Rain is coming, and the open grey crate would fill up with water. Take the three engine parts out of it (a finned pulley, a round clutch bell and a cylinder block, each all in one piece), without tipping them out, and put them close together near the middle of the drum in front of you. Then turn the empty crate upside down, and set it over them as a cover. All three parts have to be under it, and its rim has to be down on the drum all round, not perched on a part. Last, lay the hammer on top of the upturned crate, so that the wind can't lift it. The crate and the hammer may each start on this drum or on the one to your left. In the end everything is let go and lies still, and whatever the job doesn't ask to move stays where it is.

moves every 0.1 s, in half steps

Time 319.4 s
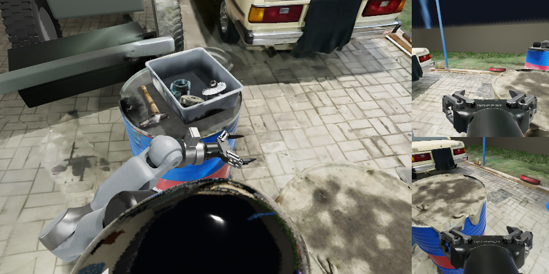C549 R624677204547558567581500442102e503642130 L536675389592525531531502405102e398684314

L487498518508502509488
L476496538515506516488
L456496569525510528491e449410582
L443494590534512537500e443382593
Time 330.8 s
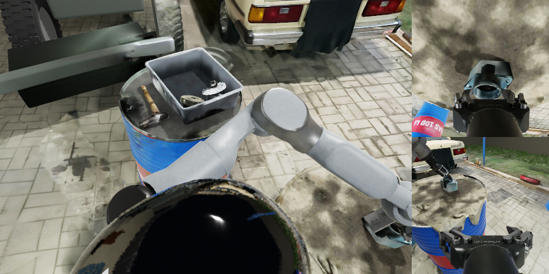C549 R624677204547558567581500442102e503642130 L643700330547587516468500595076e531603355

L500498500500500500520
L496504501499500501506
L496504501
L496504501
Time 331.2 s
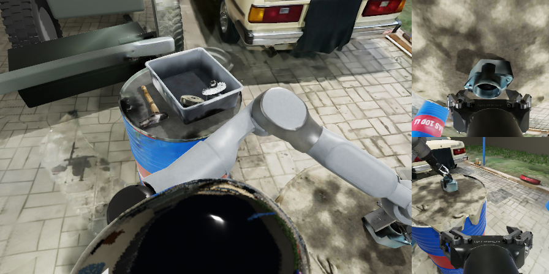C549 R624677204547558567581500442102e503642130 L644699330548586516467500595089e530603355

hold
L487484496
L477464494
L463448503
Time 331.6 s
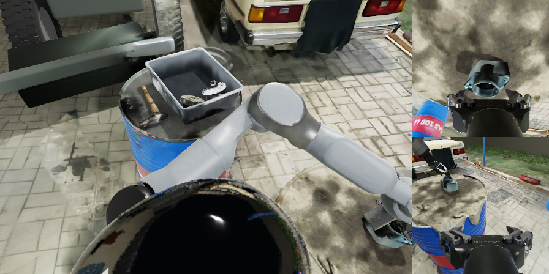C549 R624677204547558567581500442102e503642130 L640695330547587516467500594089e527600358

L448448513500498500500e456480541
L429466539500492500500e440490556
L418484556497490500500
L404492579497488503500
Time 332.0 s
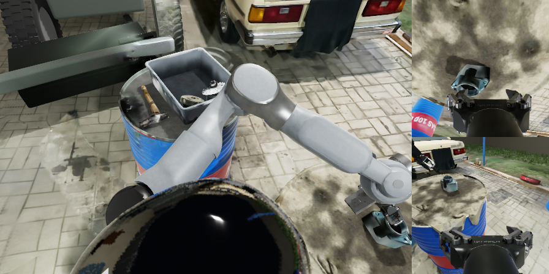C549 R624677204547558567581500442102e503642130 L625688341546587519461500592089e514597369

L395492587497488503500
L392492590499488501500
L391492589499486501500
L392492587499486501500
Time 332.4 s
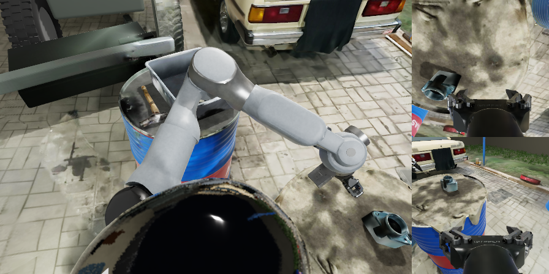C549 R624677204547558567581500442102e503642130 L604686361542588522451501587089e492595380

L394490589497486500500
L394492589497488503500
L395492590497488503500e381506519
L396490592497486500500e380512512
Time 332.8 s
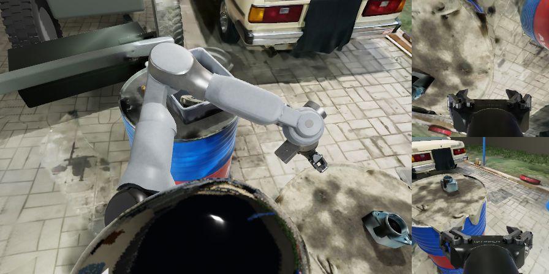C549 R624677204547558567581500442102e503642130 L584685378539589524444502583089e470597386

L395490593497486500500
L396490592499486501500
L396490592499484501500
L396490592497484500500
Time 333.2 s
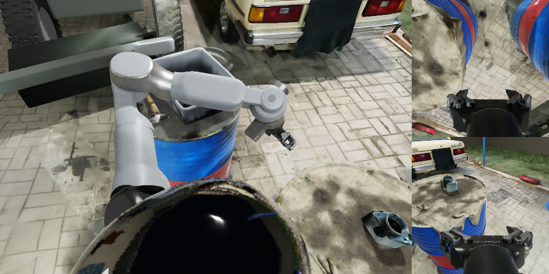C549 R624677204547558567581500442102e503642130 L560682401535589528434503575089e443606386

L396490594497486500500
L398488596497486500500
L398488599497484500500
L408488592500480500500
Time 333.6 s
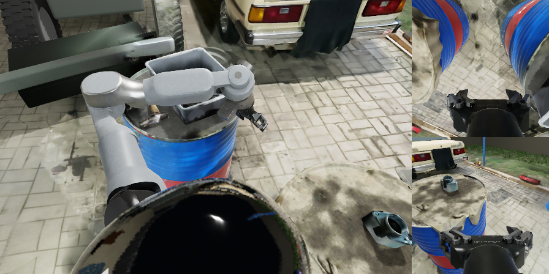C549 R624677204547558567581500442102e503642130 L538680420531590530427503568089e426616382

L442492561500488500500
L436492561497494500500e468378459
L403490587496490501500e471316436
L357484628497480503500e472304418
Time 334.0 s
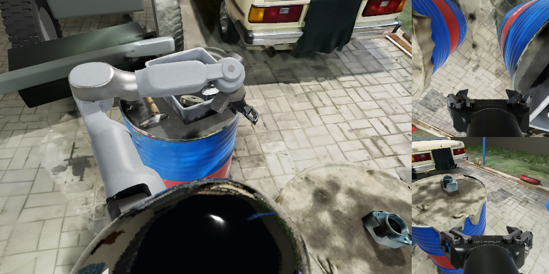C549 R624677204547558567581500442102e503642130 L532680427531591529426504567089e423604377

L321480658497472503500e482318411
L310476663500468503500e502352422
L337476645503472503500e524402451
L377484614500480503500
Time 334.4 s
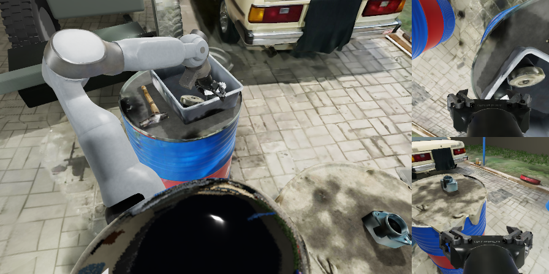C549 R624677204547558567581500442102e503642130 L501677454525592532416504554089e424578366

L388488603500482503500
L394486600500484503500e562462503
L415488579500488503500e564468507
L432488565503490503500
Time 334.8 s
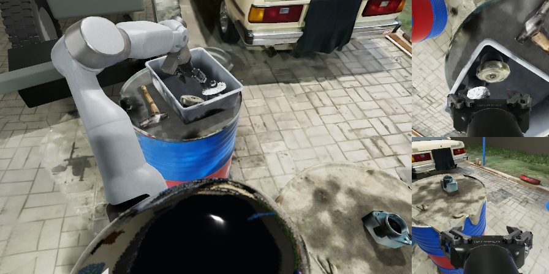C549 R624677204547558567581500442102e503642130 L483675471521592533411504546089e434572366

L465492535501494501500
L487498513e517494503
Le514492500
L497498503
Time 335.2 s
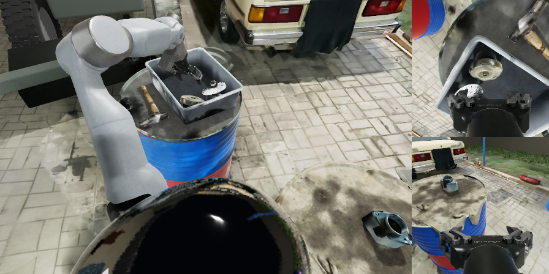C549 R624677204547558567581500442102e503642130 L480674473520592533410503544089e436572367

hold
hold
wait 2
L500514500500500500460
L500526500501500501460
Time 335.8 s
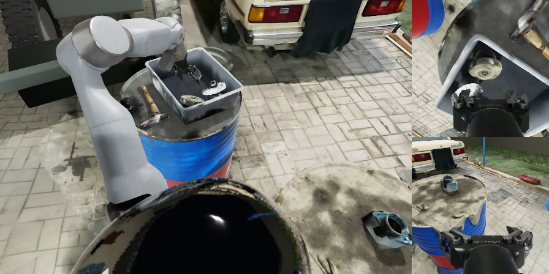C549 R624677204547558567581500442102e503642130 L480675474520592534410503544069e437572368

L501550496500500503460e538494510
L506564492500500503476e552494513
L500572494500500506488
L503574497
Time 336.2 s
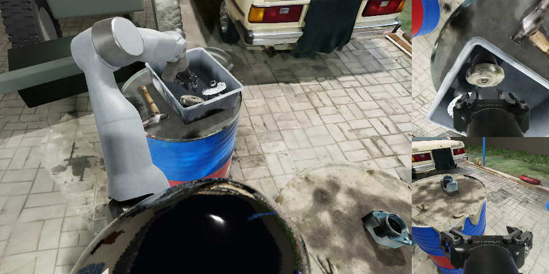C549 R624677204547558567581500442102e503642130 L481687474518592535410500544037e444573370

L508562500
L510548504499500501500e537514520
L508530509e544506516
L501522507
